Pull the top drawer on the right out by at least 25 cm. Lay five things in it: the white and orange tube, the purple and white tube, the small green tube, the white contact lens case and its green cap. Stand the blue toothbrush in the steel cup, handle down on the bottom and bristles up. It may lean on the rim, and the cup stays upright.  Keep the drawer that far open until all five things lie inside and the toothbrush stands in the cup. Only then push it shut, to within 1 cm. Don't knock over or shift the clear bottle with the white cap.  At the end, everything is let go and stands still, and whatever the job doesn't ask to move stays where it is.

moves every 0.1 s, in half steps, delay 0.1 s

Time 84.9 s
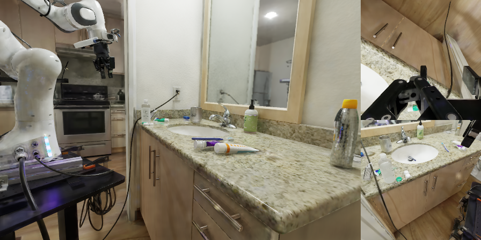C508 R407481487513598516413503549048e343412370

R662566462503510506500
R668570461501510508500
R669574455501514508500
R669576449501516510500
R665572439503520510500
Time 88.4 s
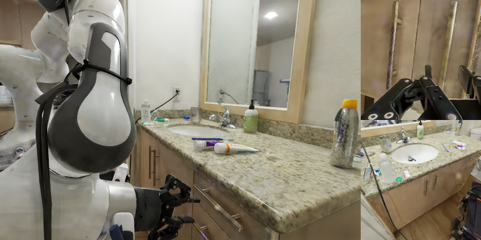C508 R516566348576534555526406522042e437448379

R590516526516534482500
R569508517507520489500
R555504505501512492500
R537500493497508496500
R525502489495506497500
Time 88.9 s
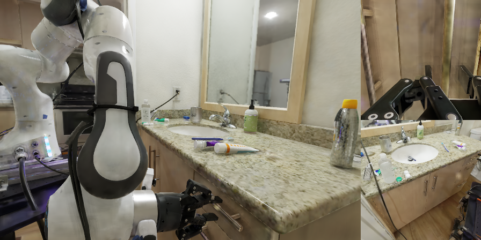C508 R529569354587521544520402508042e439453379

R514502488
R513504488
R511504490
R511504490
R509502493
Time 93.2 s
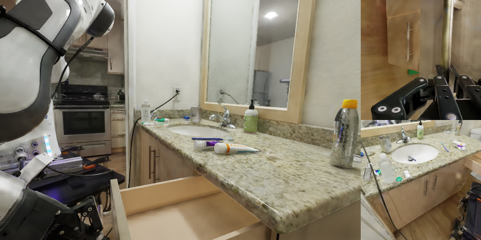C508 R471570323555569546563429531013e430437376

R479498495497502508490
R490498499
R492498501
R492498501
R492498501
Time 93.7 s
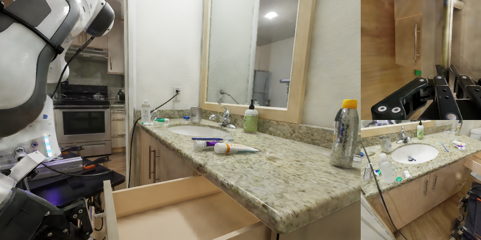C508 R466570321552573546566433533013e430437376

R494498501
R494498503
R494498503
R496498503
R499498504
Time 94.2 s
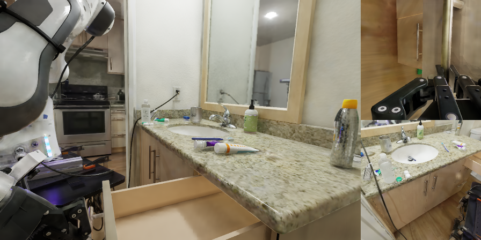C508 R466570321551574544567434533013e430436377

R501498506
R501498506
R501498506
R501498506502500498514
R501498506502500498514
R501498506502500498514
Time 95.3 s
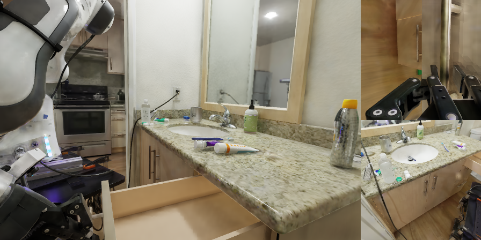C508 R465570322551574544568434532027e430435377

R505504493
R505504493
R503504494
R496490486
R487478482
R483456482500498500500
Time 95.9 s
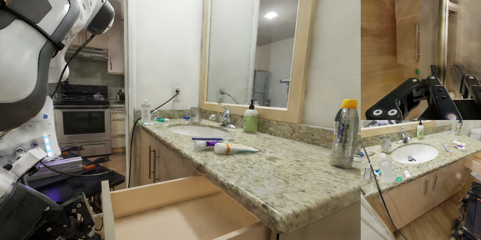C508 R465569322551574544567434532027e429435377

R482438488500494500500
R498424516500490502500
R516420542501486504500
R539416579501480506500
R553416608499476510500
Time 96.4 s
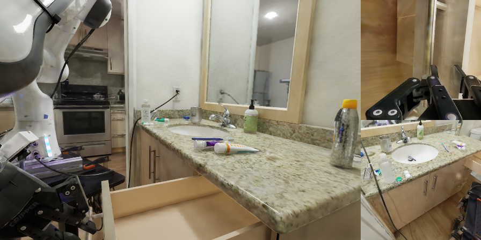C508 R466560320549575545565435538027e427429380

R568414626496470513500
R574414631492466513500
R582416630488462514500
R584420624486460512500
R587428617484458512539
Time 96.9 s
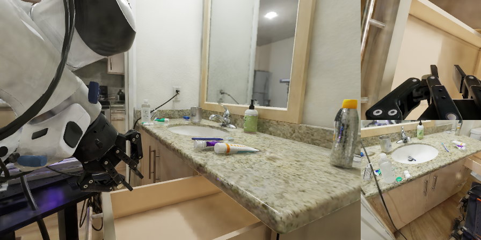C508 R482545342533579551558440555027e423419395

R592434609482456513539
R601440601481452511535
R610448596479450511525
R616456593477448509515
R617460591477446509506
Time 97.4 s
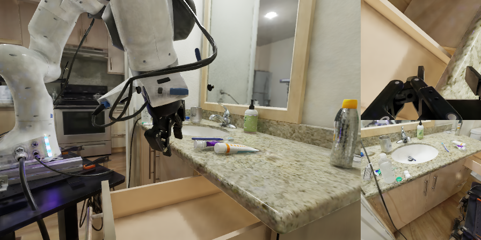C508 R501532364513586549539450577063e421415406

R619468589477444509500
R621476584477444509500
R624484580475442509500
R628490577473440508500
R627494573473440506500
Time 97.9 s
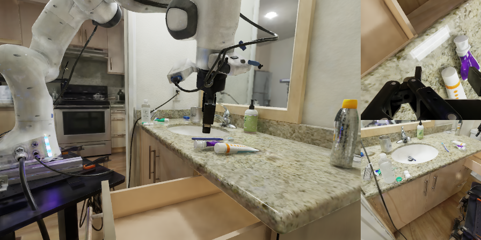C508 R522523381499592540511461591066e426419412

R627498570475442506500
R611510560478448503500
R597522547480452503500
R571548533484460502500
R552568523488468504500
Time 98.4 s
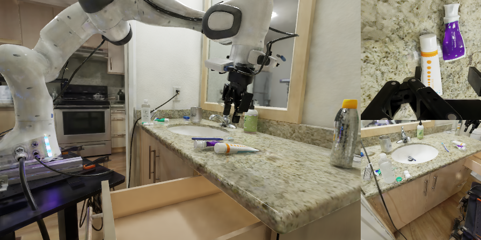C508 R545519397490597523478476594066e438434416

R530572514493476505500
R515568508497482505500
R506548501499488504500
R502530500498492502500
R504516497498494502500
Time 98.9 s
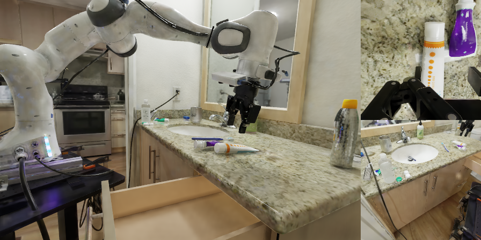C508 R550528400488598518469479593066e443443416

R504512499500494502500
R502512500500494502500
R500514500500494502500
R498516500498494502500
R498512502
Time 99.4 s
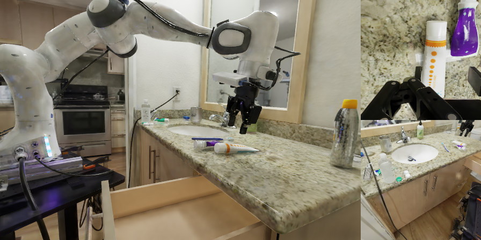C508 R550528400488598518468479592066e443444416

R498506502
hold
hold
R498496500
R498496500
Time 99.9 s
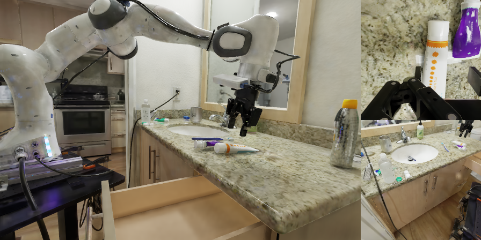C508 R551530400487598517466480592066e444445416

hold
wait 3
R498514502
R497528505
R495550507
R495568509502502500500
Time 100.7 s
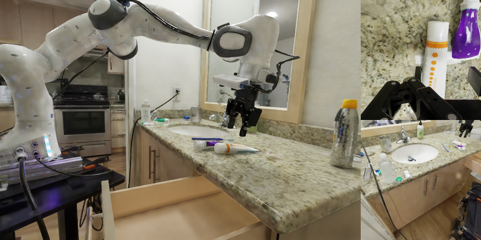C508 R550531400486598517466479592066e444446416

R499574510
R501570510
R503558510
R505546509
R505528507501502494500
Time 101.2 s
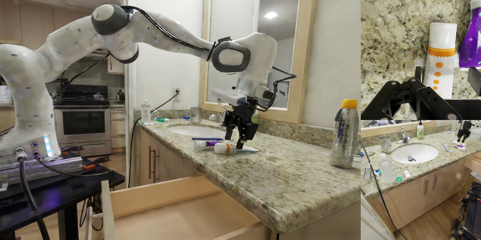C508 R549542402484597517466479592066e446449416

R505518505501502494500
R505510503501502494500
R505508503501502494500
R505508503501502496460
R501506506501502496460
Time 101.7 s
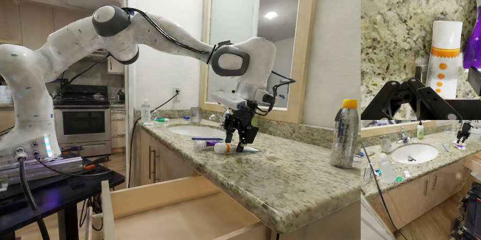C508 R549544402485597516466479592066e446450417

R501502508502502498460
R499498506502502498460
R499494504502502500460
R496496503502502500460
R498494500502502500460
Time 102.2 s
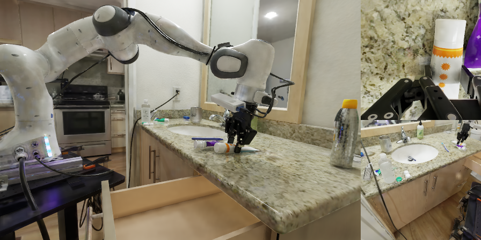C508 R550546402486598517467479592042e446449417

R498494498
R500496498
R502496498
hold
R502482500
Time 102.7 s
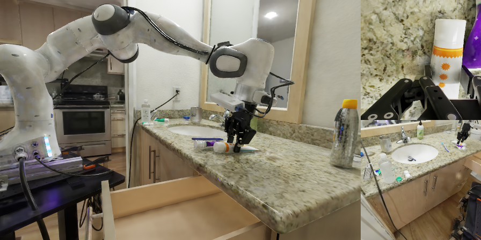C508 R549545403487597518467479592042e445449417

R504466499
R499436496498498500490
R493412493
R473410477494498501490
R453418464490498501490
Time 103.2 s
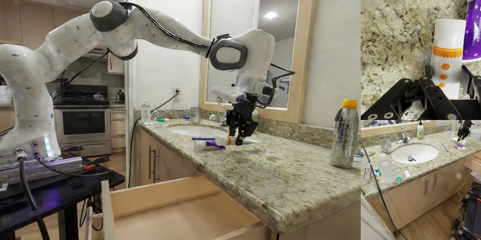C508 R551537403490598518467479592042e443444417

R420446444486496502490
R395468429484496502490
R375486410484494498490
R357492398481494496490
R349492387481492495490
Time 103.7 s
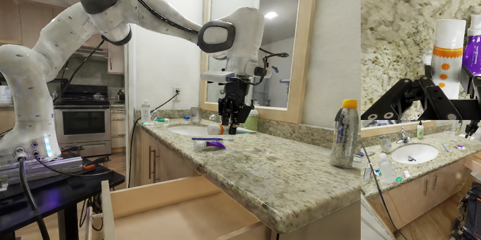C508 R540528390491599511465487593042e435430419

R347488384483492494490
R354484381483492492490
R364482377483492490490
R379480369483492490490
R393478365483492490490
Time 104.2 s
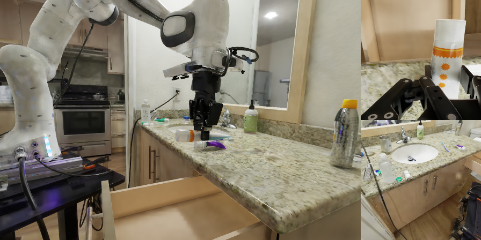C508 R515528365495600499462499593042e421414417

R415486366483492490490
R436494369483492490490
R460522384485492490490
R476546398485492492490
R499586419485492494490
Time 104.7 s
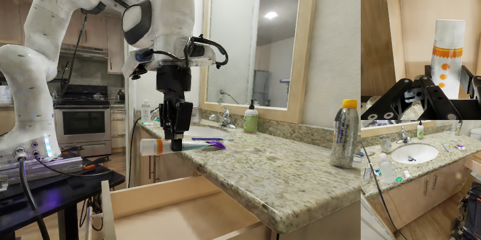C508 R499529344501600492460508591042e413408411

R519620435487494494490
R540654454489496495490
R552674465490496497490
R561674475490496499490
R570668482492496499490
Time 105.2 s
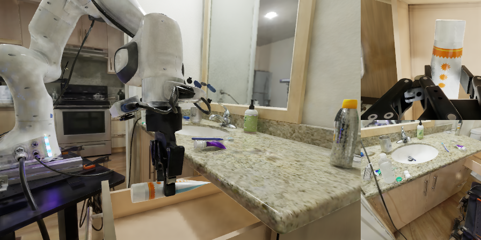C508 R497552335505599486458515590042e425418407

R573642486494498497490
R571620486
R562588483
R554564483
R546540482
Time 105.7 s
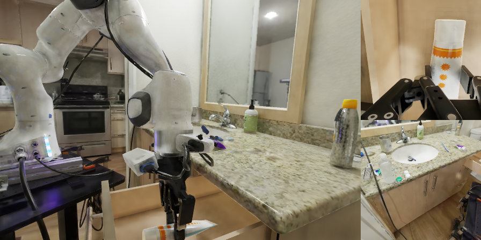C508 R502575337504598482457518588042e437433405

R540522482
R536512485
R534510485
R531510488
R529510488
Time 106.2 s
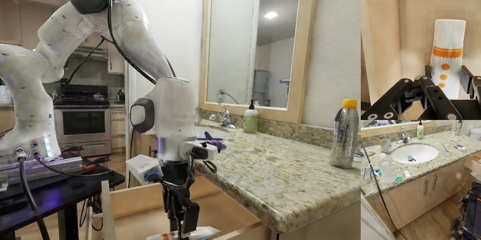C508 R504578336505598482457518588042e439436404

R525510489
R519508491
R512506496
R506502501
hold
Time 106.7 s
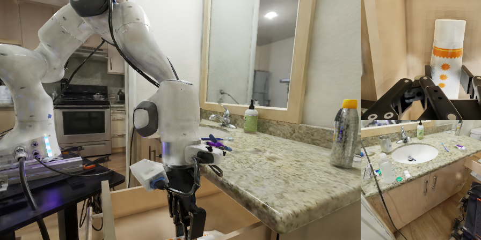C508 R508579334507598482458519589042e440439402

R499496504
R496496503
R496496503
R494496503
R494496503
R494496503
R494496503
R496496503
R496496503
R496496503
R496496503
R496496501500500502514
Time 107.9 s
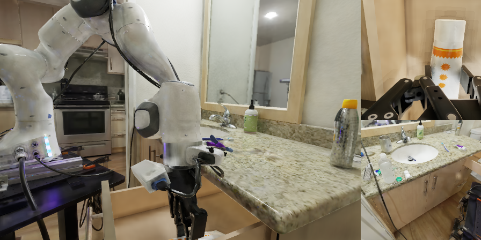C508 R508580334507598482457519588042e441439402

R496496501500500502513
R496498501500500500513
R498498500500500500506
R496502501
R496504501
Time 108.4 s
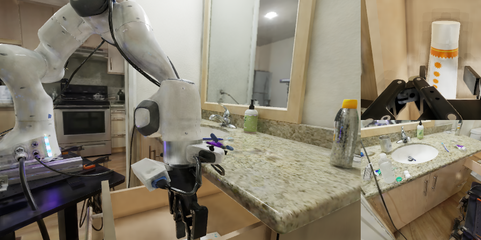C508 R508579334507598483458518589055e440439402

R496504501
hold
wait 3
R505484503
R507468509
R509436523
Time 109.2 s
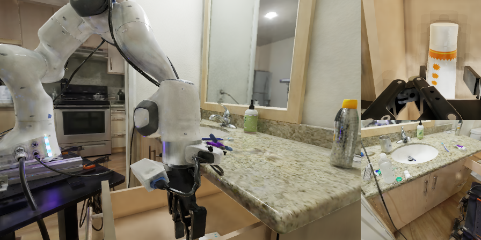C508 R508579335506598483458518589055e440438403

R507410535502500502500
R501390564505504503500
R494378588507506505500
R489376613507508505500
R487376629509510505500
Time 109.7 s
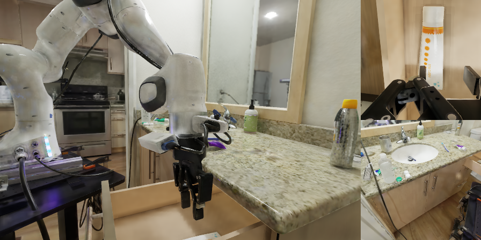C508 R511563343506599485457516589055e434428409

R491380639509510505509
R495384642509512505509
R505388641509512505506
R513394638507512505500
R523400636507512505500
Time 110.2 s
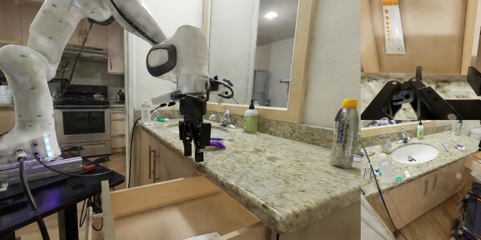C508 R513542371504600492459509591064e421414419

R533406635507512505500
R543414623505512505500
R550422612503512504500
R551442590501512504500
R546462574499510504500
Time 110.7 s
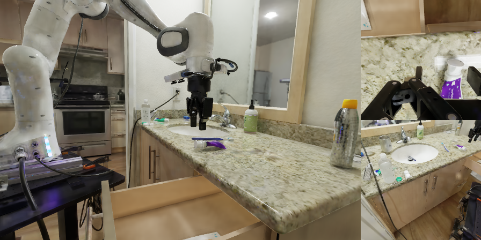C508 R518526398501600500463501593064e413409423

R539498549498508502500
R535526534496508503500
R528546514496508503500
R529552504496508503500
R530540498496508501500
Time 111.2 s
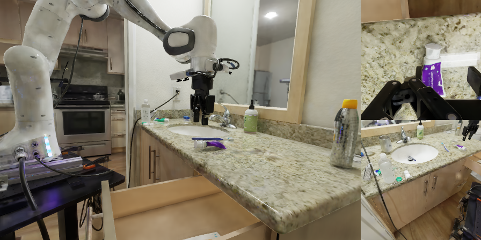C508 R521525408500600501464499593064e413410425

R534526495495508497500
R536512495497506494500
R534506497497506494500
R532504496497506496500
R532504496497506496500
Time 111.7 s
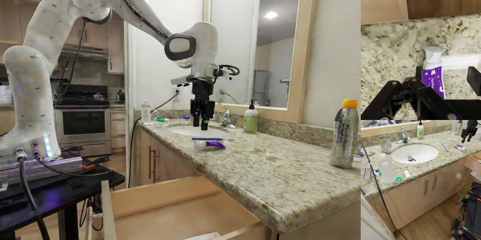C508 R521529408498600501465499594064e416412426

R528506496497506496500
R520508497
R510506499
R504504499
hold
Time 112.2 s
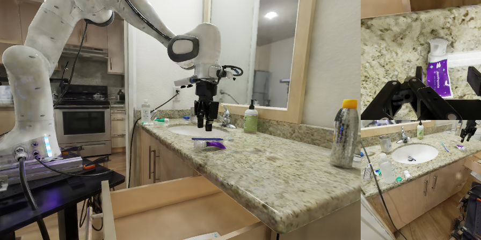C508 R524530408500600500467500594064e418413427

hold
R498496500
R496496501
R496496503
R496496503
R496496503
R496496503
R496496503
R496510501
R494526501502496500500
R494548499
R493568495500492500500
R495574491498492500500
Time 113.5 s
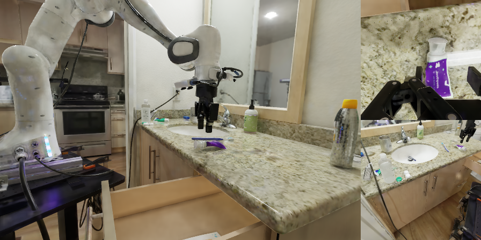C508 R525533408500600500468500595064e419414427

R497574490498492500500
R499564492498492500500
R499552492500492500500
R499536492500494500500
R499522492500494500500
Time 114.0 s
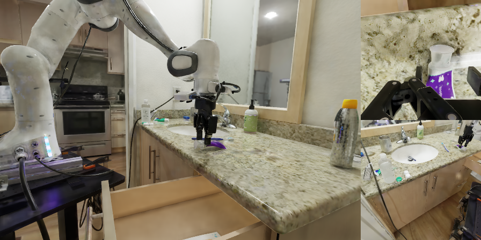C508 R524543408499600500467500594064e423418428

R501514492500494500500
R501510494500494498500
R501510494500494498460
R501510496500494500460
R497512496500494500460
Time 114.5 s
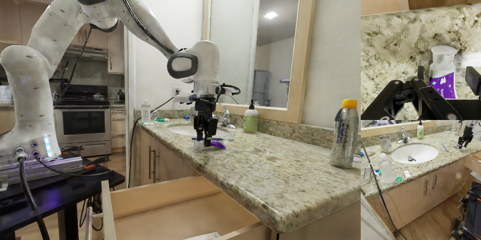C508 R524544408500600500466500594055e424418428

R497510496500496500460
R500506498500498500460
R498506498500500500462
R498506498500500500462
R498506498500500500462
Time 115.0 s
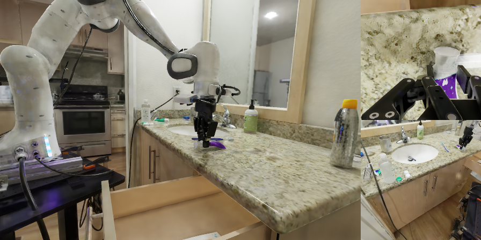C508 R524544407500600500464500593038e424419428

R498506498
R498506498
R498504498
R498504498
R500488500
R501472504
R498446500
R494422499502498502490
R478414485505498503490
R459414469505498505490
